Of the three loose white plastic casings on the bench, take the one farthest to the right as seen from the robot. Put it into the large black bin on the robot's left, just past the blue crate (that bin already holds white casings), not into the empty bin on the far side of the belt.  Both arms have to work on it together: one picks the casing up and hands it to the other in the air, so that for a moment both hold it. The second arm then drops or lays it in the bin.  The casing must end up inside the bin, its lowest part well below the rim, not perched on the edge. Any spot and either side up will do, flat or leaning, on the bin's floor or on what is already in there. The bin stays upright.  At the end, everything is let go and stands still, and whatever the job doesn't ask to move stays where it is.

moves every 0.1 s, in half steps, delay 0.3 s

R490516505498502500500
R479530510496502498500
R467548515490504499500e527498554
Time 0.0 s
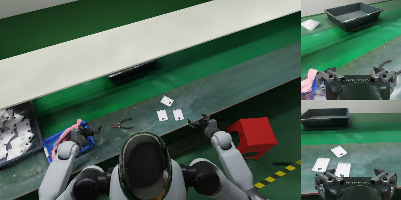C560 R567781382473559577594499533102e613735239 L400786370517562577598498480102e373731222

R462556519488506497500e530500570
R460560520488504495500
R458560520488504497500
R462556523488506499500e496534565
R466550521490506499500e500522564
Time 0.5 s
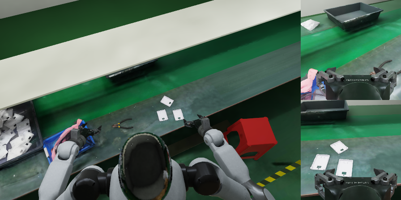C560 R561792385478564573596499529102e616736248 L400786370517562577598498480102e373731222

R479536516494504497500
R483532512494502499500
R487530511494502501500e505502538
R491526513496504498500e514490541
R497522510
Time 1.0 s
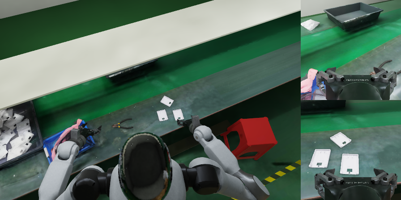C560 R553804389483571568597500525102e614744261 L400786370517562577598498480102e373731222

R493518507498500500500
R497516506496502500500e510488527
R495514507e515482533
R499512508
R496514504498500498500
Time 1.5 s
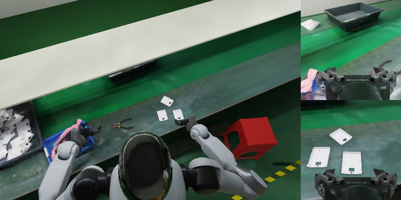C560 R551810391484573566597501523102e615745268 L400786370517562577598498480102e373731222

R498510504e510484525
R498504502e514482523
R504502502
hold
hold
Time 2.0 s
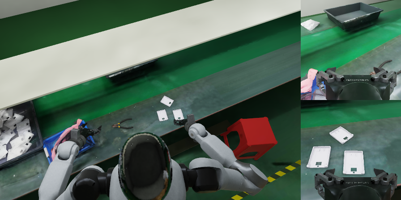C560 R550812392485574565597501522102e617742273 L400786370517562577598498480102e373731222

hold
R497516510
R493530517500502500500
R493528513
R495522509e507488530
R497520510e513480535
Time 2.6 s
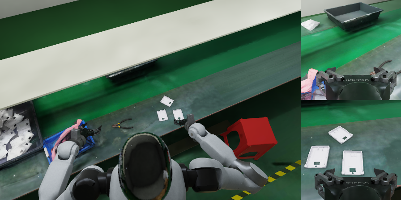C560 R550814394485574565598500522102e617742275 L400786370517562577598498480102e373731222

R503520510
R501516506
R499514506
R496508504e506490520
R496510504e508486523
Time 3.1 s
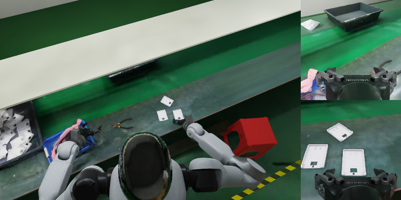C560 R549820396486574565598500521102e617742280 L400786370517562577598498480102e373731222

R502512504
R502514502
R500508502
hold
hold
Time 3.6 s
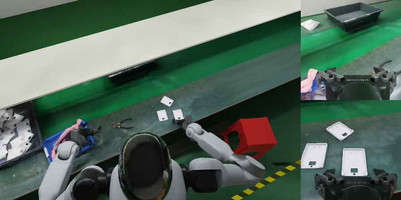C560 R549822397486574565598500521102e617741283 L400786370517562577598498480102e373731222

hold
R498498500500500500460
R498500500500502500460
R498500500500502500460
R502504496498500500460
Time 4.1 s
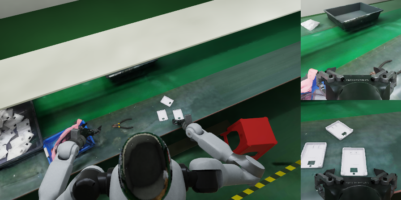C560 R549823397486574565598500521098e617741283 L400786370517562577598498480102e373731222

R504506496498500500460
R502506496498500500460
R502506496498500498460
R500486496 L514496501
R497468494 L526490502502504502500
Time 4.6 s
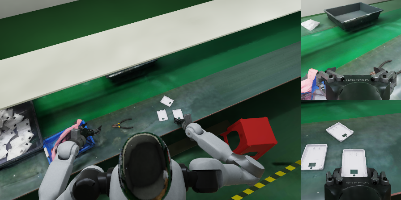C560 R548822398486574566598500521067e617741283 L400786370517562577598498480102e372731222

R488440499508486495490 L549482504507514505500e463456517
R482420504515474493490e537438511 L557478507511522509500e448436525
R488442503512480495490e529446513 L542490500507518507500
R484450501511478493490 L538494499507520507500
R476446498515470491490 L546488502511528511500
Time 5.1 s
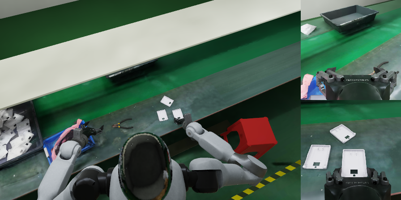C560 R547816396484574565596497527067e619738283 L406783371520559578597501474102e369727224

R472436499517466488490 L553486503513532513500e465456531
R468440497517464488490 L553490503513532515500e467458537
R461442495517464490490 L550494502513532515500
R461446493517466490490 L552492501513532513500
R455450490517466488490 L551492504513532513500
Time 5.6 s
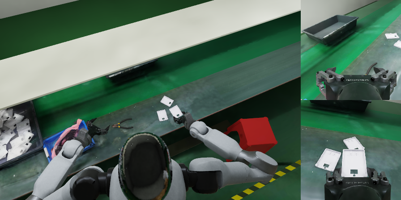C560 R542803396473568568586485549067e625726285 L418779372533554578587515453102e361718230

R451454490517466488490 L551492508513532515500
R445458489517464490490 L549494508513532515500
R445460489517464490490 L551494508513532515500
R445464489517466490490 L549496508513532515500
R443466489517466490490 L549494510513532513500
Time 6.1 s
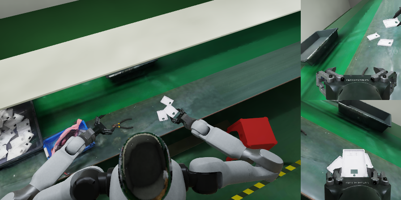C560 R531792393458562566564469570067e627720286 L432777373548549572567532433102e355710242

R439470489517464490490 L547498512513530513500
R437470492517464490490 L547500512515530515500
R439474491517466490490 L545508506514532519500
R439476493517466490490 L549508506511532515500
R437478494517464490490 L549504514513532515500
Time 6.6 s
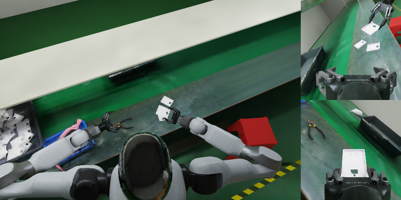C560 R518786390444559559536453581067e627720290 L446774376562546563542549423102e349691268

R437478496517464490490 L550504518515532515500
R431482496513472491490 L552506517511524511500
R425484495511476493490 L550508520507516507500
R437484494510482497490 L539506513505510506500
R446488497506492499490 L542510518
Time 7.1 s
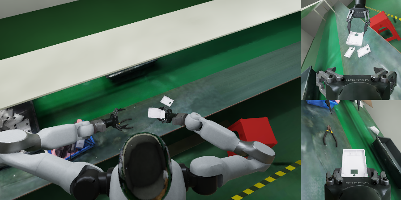C560 R503782388434558548505440580067e623724297 L459775378572549549512562422102e356673297

R448492499 L548514520
R457492496 L537508513
R482492498 L527510514
R494492501 L527512516
R496492500 L527510514
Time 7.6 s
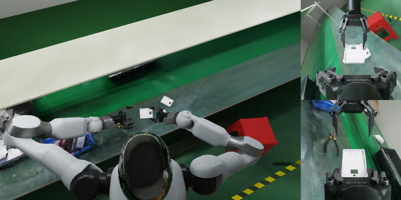C560 R489781387431558544496436577067e617730306 L471777382574550546505564423102e363672312

R496492500 L521508510
R496494498 L515508511
R496494498 L513506509
R496494500 L511506509
R498496500 L513506507
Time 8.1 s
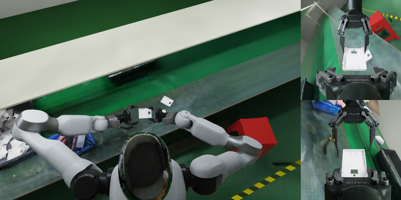C560 R488781387431557544496436577067e616731306 L477780384574550546505564423102e368674319

L511506509
L511506507
L505504506
hold
hold
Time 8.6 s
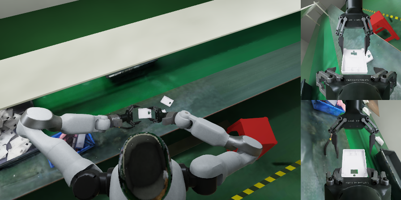C560 R487780386431557544496436576067e616731307 L480781386574550546505564423102e370675322

hold
hold
L500500502500500500460
L500500500500500500460
L500500500500500500460
L500500500500500500460
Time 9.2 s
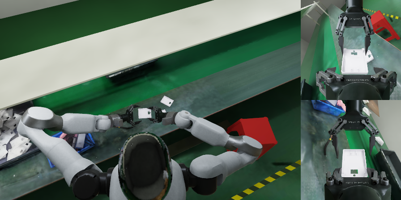C560 R487780386431557544496436576067e616731307 L480781386573550546505564423097e371675323

L500500500500500500460
L500500500500500500460
L500500500500500500460
hold
hold
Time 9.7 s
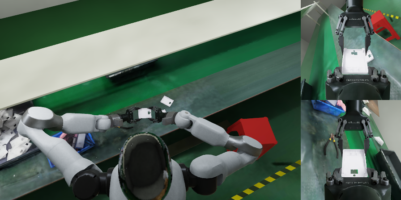C560 R487780386431557544496436576067e616731307 L480781387573550546505564423067e371675323

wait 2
R500500500500500500535
R500500500500500500535
R502498500498500500531
R504498498498500500513
R512492495 L482500498
R517486490 L461500495
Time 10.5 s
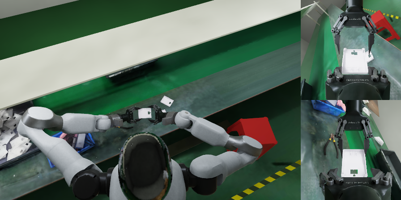C560 R487780386431557544496436576094e617731306 L480781387573550546505564423067e370675322

R525480484 L439502493500498498490
R528478479 L429502496500494498490
R532478479 L425504495498492498490
R532476479 L427500494497486494490
R532476479 L425502495499480492490
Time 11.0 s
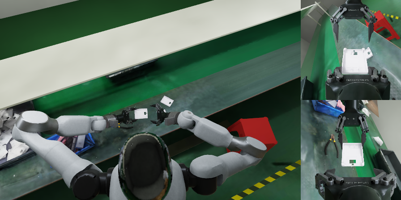C560 R491777384431557544496436577101e619727304 L472782385573549547506564424067e366675316

R530476479 L431502490497480492490
R525482484 L433500490497478492490
R521486486 L431496494497474490490
R517490488 L435500492497476490490
R509494493 L435498492497476490490
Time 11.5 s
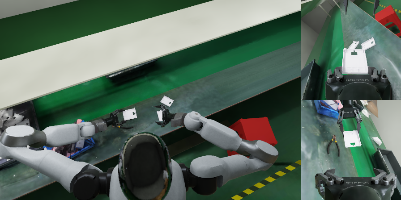C560 R499770380430557544496436577101e625719297 L453782384568546557521562425067e356679300

R502500496 L431498492497474490490
L435500492497476490490
L437500492497476490490
L431500492497476490490
L437498492497476490490
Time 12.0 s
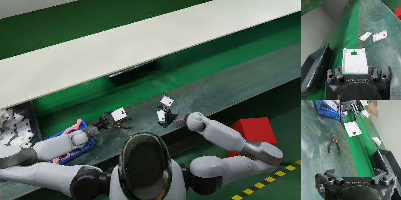C560 R501768378430557544496436577101e627716294 L435782383557543570543558430067e350686279

L433496496499476490490
L434492498499476490490
L431498496497476490490
L431500494497476490490
L429500494497474490490
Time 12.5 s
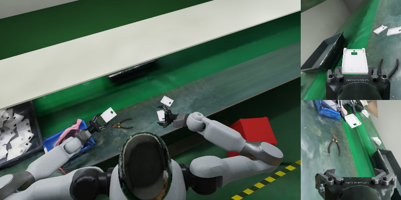C560 R501769378431557544496436577101e627716294 L417782381544540580562552441067e350699253

L431500494497474492490
L433500492497476492490
L431498492499476490490
L433500494499476490490
L429502494497476490490
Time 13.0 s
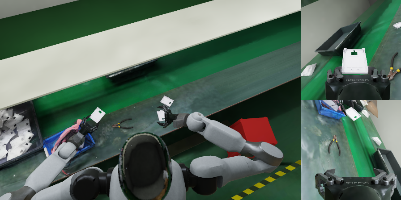C560 R501769378431557544496436577101e627716294 L399782380528540588578544455067e355706238

L427500494497474490490
L429500494497476492490
L431500492497476492490
L425498493497474492490
L429500494497474490490
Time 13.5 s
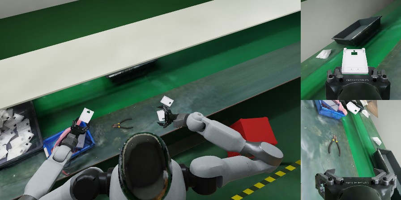C560 R501769378431557544496436577101e627716294 L382782378512540591589536473067e360710229

L429498496497476490490
L427496494499476492490
L429496494499474492490
L431500494497474492490
L427496496497474492490
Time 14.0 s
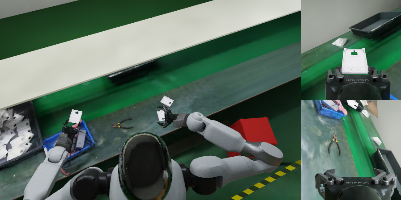C560 R501769378431557544496436577101e627716294 L364783376495542590596528493067e363713224

L429496494499476492490
L429496494499476490490
L425500493497474490490
L427496496499476492490
L429498494499476492490
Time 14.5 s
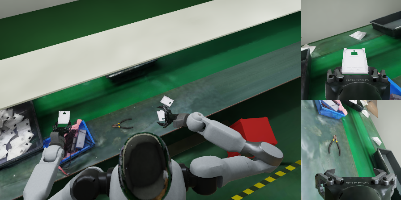C560 R501769378431557544496436577101e627716294 L346783374478546586597520514067e365717223

L425500493497474492490
L429498494497476492490
L429496494499476492490
L425496495499474490490
L429498494497474490490
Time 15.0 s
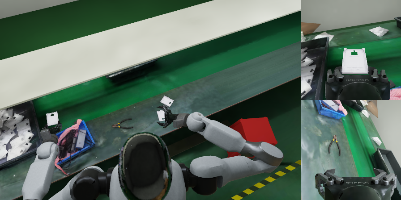C560 R501769378431557544496436577101e627716294 L328783372463550578593513535067e366722225

L427496496497476492490
L427498494497476492490
L427500492497476492490e479486534
L429502494497474492490e473478537
L425500493497474492490
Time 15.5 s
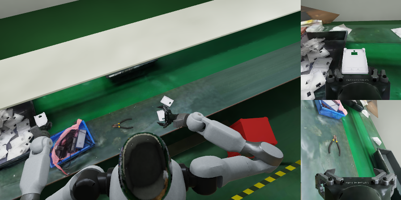C560 R501769378431557544496436577101e627716294 L310783370451556567583506555067e364725231

L429502492497476492490
L427502490497478494490
L427504492497480494490e475468538
L429504490497482494490e473460537
L449500492498490498490
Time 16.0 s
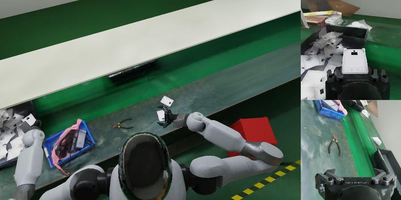C560 R501769378431557544496436577101e627716294 L292783369443561554570502572067e359723240

L461512491498494498490
L468514497
L466510497
L471510495500496500490e491478513
L478508496e491476513
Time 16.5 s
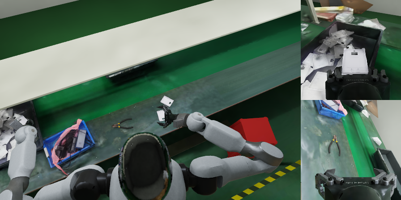C560 R501769378431557544496436577101e627716294 L280785367440564547562501578067e355717247

L482506498
L486510495
L486508499
L486504501
L486502501
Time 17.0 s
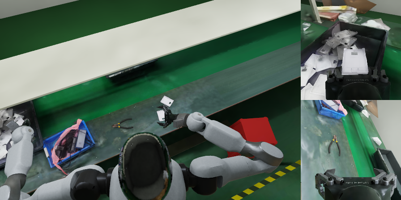C560 R501769378431557544496436577101e627716294 L274787366439565546561501579067e353714250

L490502501
L496500502
hold
hold
hold
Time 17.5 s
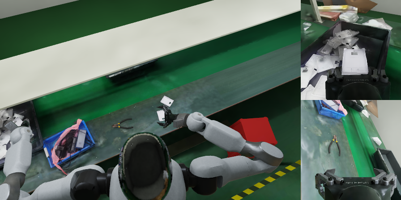C560 R501769378431557544496436577101e627716294 L271788366439565546561501579067e353713251

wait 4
L482506500
L464514501
L447532497500496500490
L441544495
L439550493
L451550492
L469552493
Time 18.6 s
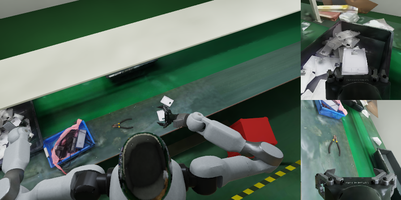C560 R501769378431557544496436577101e627716294 L265792368440564547561499579067e352712256

L479548492
L484536495
L486528495
L490524497
L494516497
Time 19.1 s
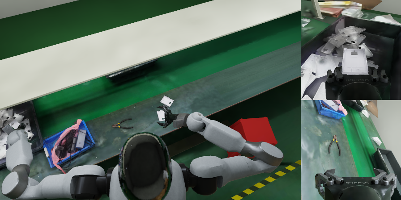C560 R501769378431557544496436577101e627716294 L256803368439564546560500580067e354721265

L498516496
L498516498
L500520498
L498518498
L498516498
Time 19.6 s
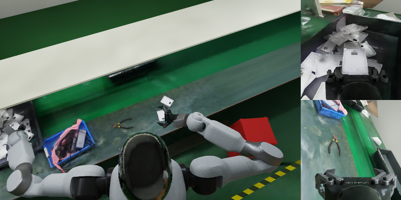C560 R501769378431557544496436577101e627716294 L254807368439564546560500580067e355724268

L498510498
L500506498
hold
hold
hold
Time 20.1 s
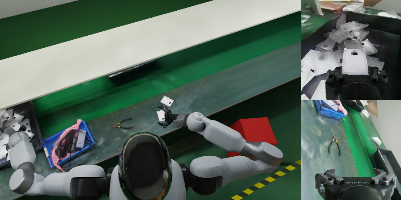C560 R501769378431557544496436577101e627716294 L253810367439564546560500580067e356726269

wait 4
L500500500500500500535
L500498500500500500535
L500498500500500500532
L500496500500500500514
L502482500
L502468498
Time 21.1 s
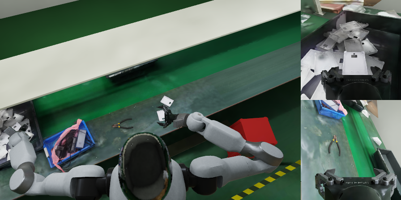C560 R501769378431557544496436577101e627716294 L253811367439564546560500580093e356726269

L510442495
L519426490
L531418489
L541424488
L539446490
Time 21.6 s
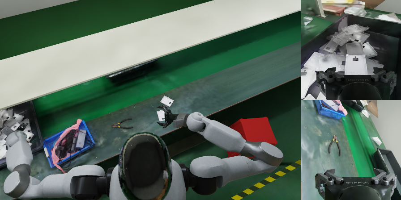C560 R501769378431557544496436577101e627716294 L254803365438565545559500581101e354721264

L532462495
L518482496
L508494501
L504500502
hold
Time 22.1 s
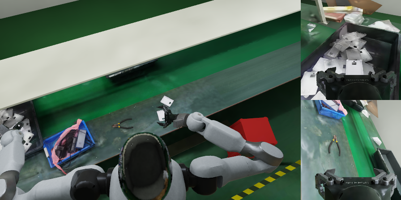C560 R501769378431557544496436577101e627716294 L260788362438564546560500580101e351707254

hold
hold
hold
hold
hold
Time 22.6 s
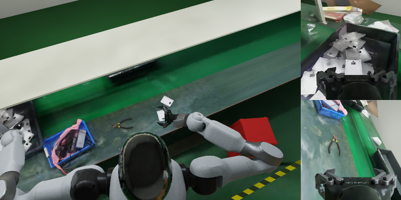C560 R501769378431557544496436577101e627716294 L261788362439564546560500580101e351707253

hold
hold
hold
hold
hold
